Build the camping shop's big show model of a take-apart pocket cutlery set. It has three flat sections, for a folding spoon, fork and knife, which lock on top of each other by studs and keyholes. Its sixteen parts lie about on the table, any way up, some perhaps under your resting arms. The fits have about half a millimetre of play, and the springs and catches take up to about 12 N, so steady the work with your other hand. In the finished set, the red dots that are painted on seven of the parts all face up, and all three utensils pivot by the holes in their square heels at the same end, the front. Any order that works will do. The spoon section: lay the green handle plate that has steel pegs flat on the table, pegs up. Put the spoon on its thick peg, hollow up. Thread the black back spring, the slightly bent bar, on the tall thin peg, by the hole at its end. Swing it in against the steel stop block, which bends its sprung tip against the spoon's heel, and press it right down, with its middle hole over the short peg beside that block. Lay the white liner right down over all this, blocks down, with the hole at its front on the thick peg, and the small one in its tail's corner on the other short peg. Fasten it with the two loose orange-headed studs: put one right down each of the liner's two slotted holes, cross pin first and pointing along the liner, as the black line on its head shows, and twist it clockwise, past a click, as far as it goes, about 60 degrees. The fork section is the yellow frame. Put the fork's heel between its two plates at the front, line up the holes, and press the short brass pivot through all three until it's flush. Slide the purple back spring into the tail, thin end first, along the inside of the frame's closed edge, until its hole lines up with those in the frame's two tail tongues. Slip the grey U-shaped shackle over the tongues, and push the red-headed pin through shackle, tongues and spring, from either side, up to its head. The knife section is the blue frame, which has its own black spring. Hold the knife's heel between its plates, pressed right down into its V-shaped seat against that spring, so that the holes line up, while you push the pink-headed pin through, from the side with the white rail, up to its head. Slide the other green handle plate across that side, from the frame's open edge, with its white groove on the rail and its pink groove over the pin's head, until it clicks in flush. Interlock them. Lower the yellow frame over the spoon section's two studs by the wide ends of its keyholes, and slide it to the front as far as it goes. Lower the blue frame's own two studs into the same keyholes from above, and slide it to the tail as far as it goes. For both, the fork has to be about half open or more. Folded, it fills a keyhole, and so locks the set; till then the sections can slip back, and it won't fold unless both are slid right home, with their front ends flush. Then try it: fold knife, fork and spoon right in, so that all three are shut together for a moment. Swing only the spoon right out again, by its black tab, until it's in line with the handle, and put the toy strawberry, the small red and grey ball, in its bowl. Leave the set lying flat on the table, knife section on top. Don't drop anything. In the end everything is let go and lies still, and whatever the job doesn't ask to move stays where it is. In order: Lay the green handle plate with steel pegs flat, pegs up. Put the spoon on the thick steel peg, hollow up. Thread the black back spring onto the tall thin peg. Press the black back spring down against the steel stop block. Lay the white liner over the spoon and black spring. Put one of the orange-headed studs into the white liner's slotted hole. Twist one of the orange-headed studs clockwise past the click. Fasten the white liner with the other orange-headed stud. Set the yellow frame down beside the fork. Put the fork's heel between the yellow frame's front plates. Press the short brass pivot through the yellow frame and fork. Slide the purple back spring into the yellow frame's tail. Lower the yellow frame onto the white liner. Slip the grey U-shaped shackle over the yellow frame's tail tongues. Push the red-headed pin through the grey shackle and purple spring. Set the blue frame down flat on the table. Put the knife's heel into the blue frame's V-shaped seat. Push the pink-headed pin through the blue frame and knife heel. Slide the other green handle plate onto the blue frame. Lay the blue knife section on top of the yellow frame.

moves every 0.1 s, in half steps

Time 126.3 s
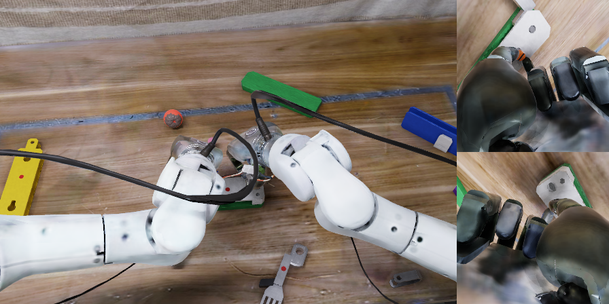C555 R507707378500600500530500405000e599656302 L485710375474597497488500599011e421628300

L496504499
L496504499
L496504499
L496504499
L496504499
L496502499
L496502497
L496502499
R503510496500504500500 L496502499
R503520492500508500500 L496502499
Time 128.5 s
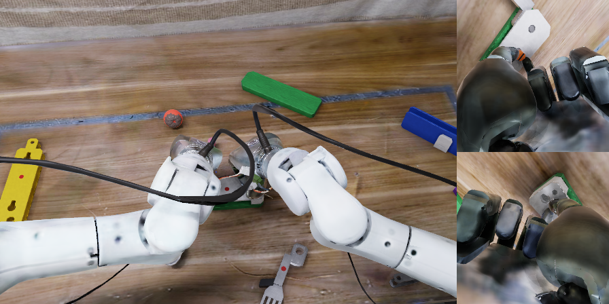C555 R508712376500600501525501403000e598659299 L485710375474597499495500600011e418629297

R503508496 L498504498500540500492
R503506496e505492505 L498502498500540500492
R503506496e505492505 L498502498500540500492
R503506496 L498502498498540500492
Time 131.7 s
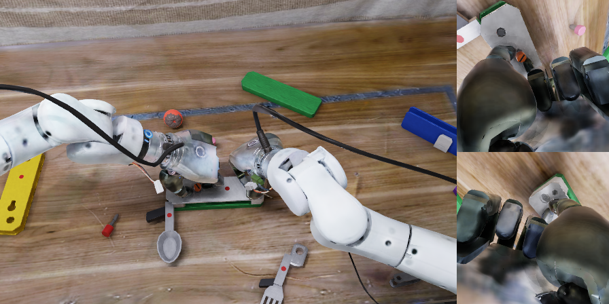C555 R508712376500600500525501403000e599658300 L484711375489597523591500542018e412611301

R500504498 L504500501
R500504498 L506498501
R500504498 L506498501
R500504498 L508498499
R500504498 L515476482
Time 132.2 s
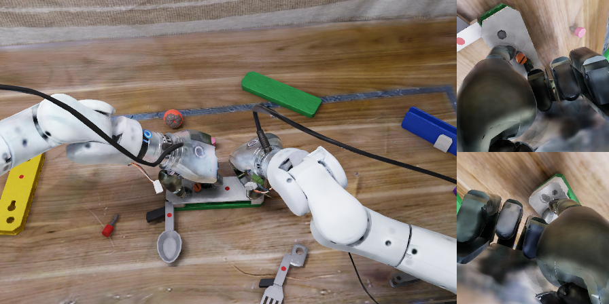C555 R508712376500600500525501403000e599658300 L484711375489597522590501543019e411610300

R500504498 L522460469
R500504498 L524452469
R500504498 L516462486
R500500500 L510478497
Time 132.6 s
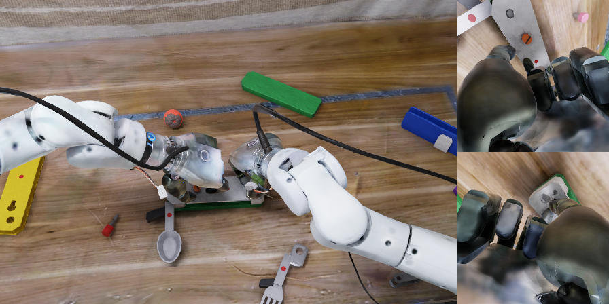C555 R508712376500600500525500403000e599658300 L486705369489597522591501542019e407608298

R500494502 L506488503
R500484502 L508492503
R497476504 L508492503
R497470508 L508492503
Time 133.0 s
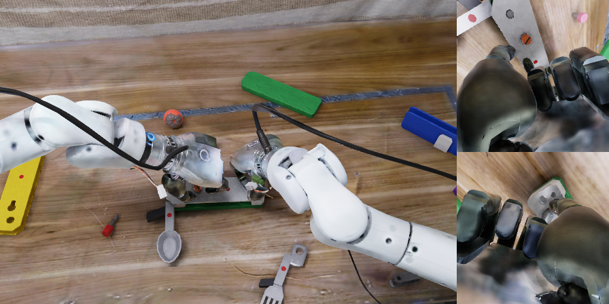C555 R508712375501600498526497403000e599657301 L486705369489597522591501542019e407608298

R494466511506500503500 L508492503
R496466514506500503500 L508492503
R496464514506502503500 L506492501
R496464516506502503500 L506496501
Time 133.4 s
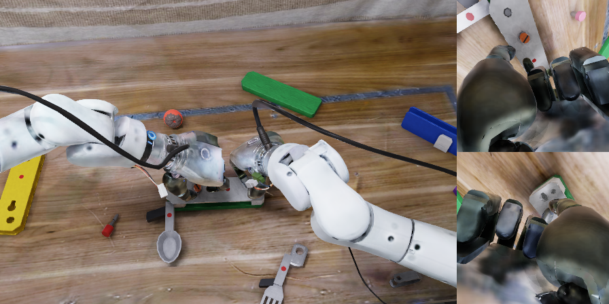C555 R508709374501600498525498403000e599656301 L487704370489597523591500542019e407608298

R496466516506500503500e504482517
R496472516e504484515
R496478516
R493484509
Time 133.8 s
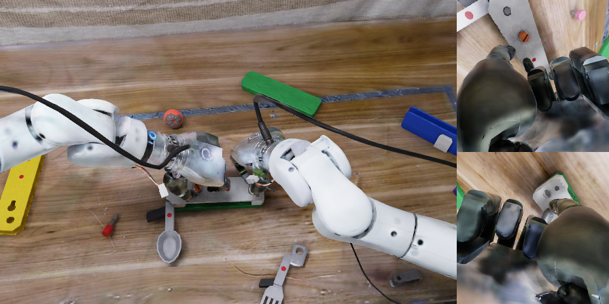C555 R509707375501600498526498403000e600655303 L487704370489597523591500542019e407608298

R492484511
R494484511
R494484511
R494484511
R494484511
R494484511
R495486509
R497490508
R497494504
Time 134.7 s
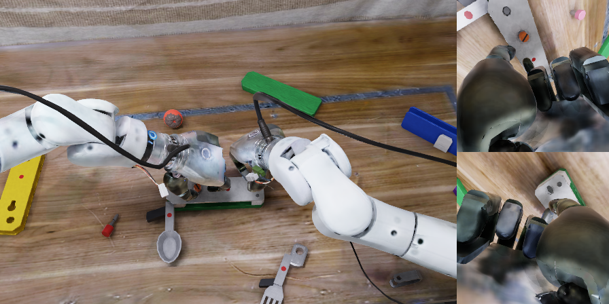C555 R508705376500600500526500403000e601654303 L487704370489597523591500542019e407608298

R498496502
R498496502
R498496502
R498498502
R498498502
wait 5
R527490508502498502500
R557482514506496503500
R572478520508496501500
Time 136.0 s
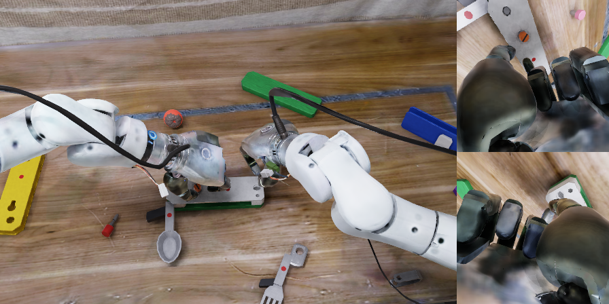C555 R515703378499600502527503404000e607651300 L487704370489597523591500542019e407608298

R565476515506494501500 L527502495498490498500
R567476513506494503500 L553502493495480493500
R567476515508494503500 L567506483493478491500
R567478515508494501500 L567512479493478491500
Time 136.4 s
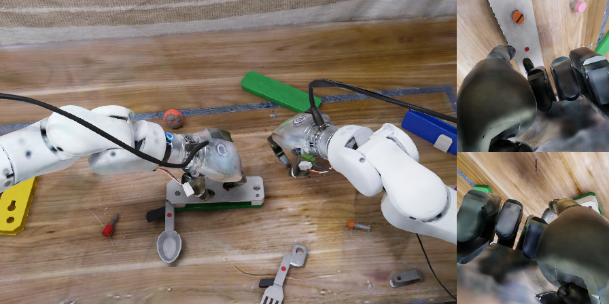C555 R528699381497600507531507405000e618643294 L496704370491598520584497554019e408611298

R569478515506494501500 L569512479493478491500
R569478515506496501500 L570510477491478491500
R568478517508496501500 L569510479491478491500
R571480515506494501500 L571508479493478491500
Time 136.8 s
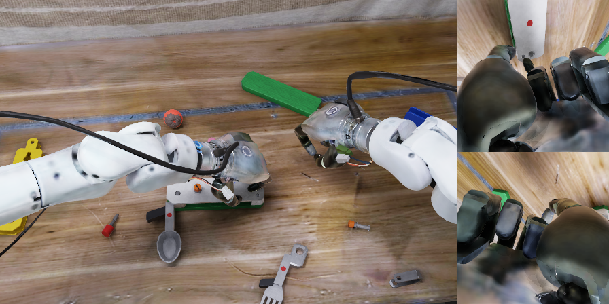C555 R540694383495599511535512407000e627632287 L508705369494599514573495568019e411617298

R571480515506494501500 L569508479493478491500
R570478517506496501500e525456465 L572510475491478491500
R573480516506496501500e521460464 L572510477491478491500
R570482517506496501500 L572508477493480491500e536552499
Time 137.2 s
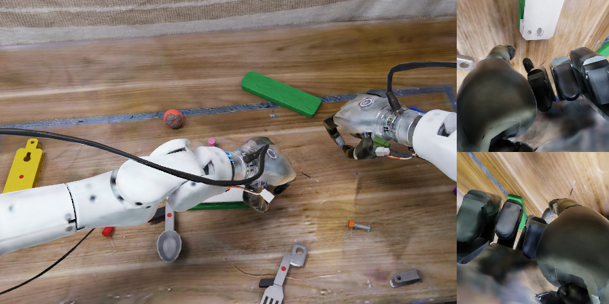C555 R553690386493599515539517409000e632622281 L521706367497600510560494580019e417624299

R574478520508496501500 L574508477493478491500e541554497
R573480516506494501500 L576508478491476489500
R575484516506494501500e506490473 L574508475491478489500
R545490512 L576508476491478489500
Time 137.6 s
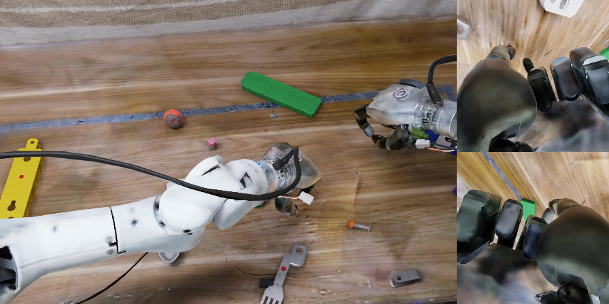C555 R566687389490598519543521412000e634616276 L533707365503600506545494589019e426633299

R521494509 L580510476491474489500
Re499538492 L572508477491478491500
Re497552490 L572510477491480491500
L569508483493478491500
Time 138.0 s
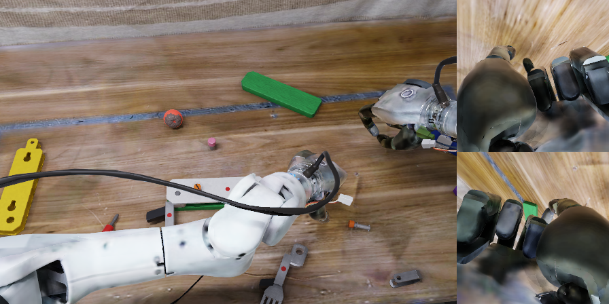C555 R567687389490598519542521412000e634622274 L546708363508600502529495596019e438640299

R499492504 L567508481493478491500
R502496502e495538493 L545508482495488495500
Re493552491 L534506486494492497500
L529506494496490497500
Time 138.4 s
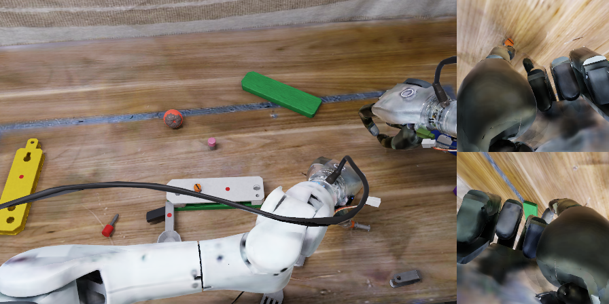C555 R567687389490598519542521412000e633628273 L554708362512599501519497598019e448644298

R499492504 L532506490497488496500
Re492534497 L530506488497492496500
Re489542494 L523504491496494497500
L519504494496494497500
